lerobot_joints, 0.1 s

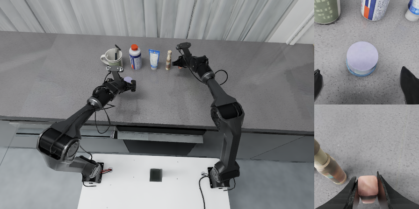R joints 14 120 -108 2 34 3, 564 -116 90, 70 24 -68, 31 -95 -2, 19. L joints -23 86 -62 21 27 -37, 396 176 88, 70 -7 -71, -6 -100 4, 88. Camera -109 8 795, 48 0 -88, 3 -100 2
{"right_j1.pos": 13.8, "right_j2.pos": 119.8, "right_j3.pos": -107.7, "right_j4.pos": 1.8, "right_j5.pos": 33.8, "right_j6.pos": 3.0, "right_grip.pos": 19, "left_j1.pos": -23.3, "left_j2.pos": 86.1, "left_j3.pos": -61.7, "left_j4.pos": 20.8, "left_j5.pos": 26.7, "left_j6.pos": -36.7, "left_grip.pos": 88}

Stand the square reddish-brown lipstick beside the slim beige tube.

{"right_j1.pos": 13.2, "right_j2.pos": 119.6, "right_j3.pos": -108.0, "right_j4.pos": 0.5, "right_j5.pos": 30.0, "right_j6.pos": 2.9, "right_grip.pos": 0, "left_j1.pos": -23.2, "left_j2.pos": 87.1, "left_j3.pos": -61.6, "left_j4.pos": 23.9, "left_j5.pos": 26.0, "left_j6.pos": -37.8, "left_grip.pos": 88}
